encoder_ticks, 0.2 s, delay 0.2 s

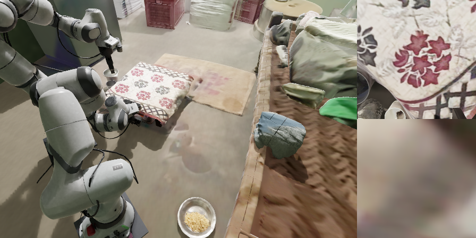R joints 78 48 -16 -124 17 188 24, 350 219 18, 33 17 -93, 45 -89 0, 48. L joints 9 -16 19 -148 7 132 38, 377 471 303, 1 0 -100, -29 -96 0, 86. Camera 73 -608 1008, 41 52 -75, 79 -62 0
2930,2591,1866,640,2240,4184,2317,48,2148,1863,2264,367,2126,3554,2484,86

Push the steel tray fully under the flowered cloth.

2902,2603,1877,677,2230,4141,2300,49,2148,1863,2264,367,2126,3554,2484,86
